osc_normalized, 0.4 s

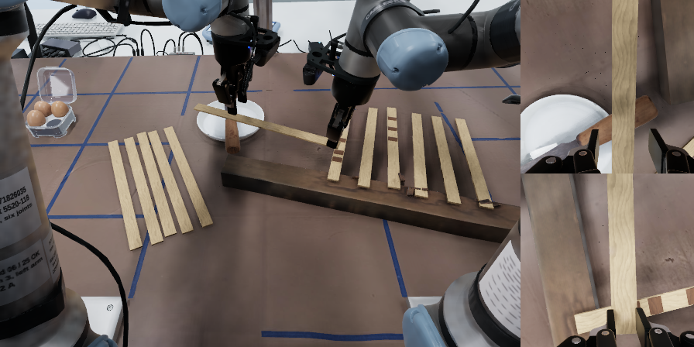R 427 -145 114, 5 13 -99, 91 -42 -1, 23. L 523 63 138, 1 0 -100, -91 41 -1, 46. Camera -149 -14 601, 70 3 -71, 2 -100 -3

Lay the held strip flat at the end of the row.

[0.000, 0.000, 0.000, 0.000, 0.000, 0.000, 1.00, 0.002, 0.003, -0.055, 0.005, 0.003, 0.000, 0.86]
